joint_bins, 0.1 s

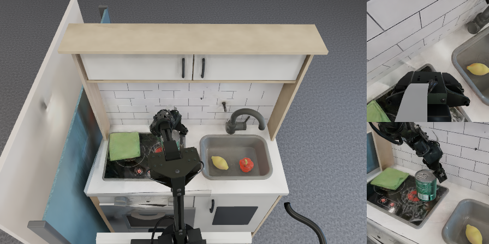R joints 9 12 20 -32 40 66, 372 -5 84, 41 -29 -87, -59 -81 -2, 51. Camera -200 8 857, 61 -4 -79, -5 -100 1

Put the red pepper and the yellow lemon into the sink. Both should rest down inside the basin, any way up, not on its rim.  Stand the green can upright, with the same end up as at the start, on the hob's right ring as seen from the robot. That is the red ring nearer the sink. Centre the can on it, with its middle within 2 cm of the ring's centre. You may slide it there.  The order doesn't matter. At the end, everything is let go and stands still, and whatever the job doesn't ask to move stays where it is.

131 128 129 125 132 139 255
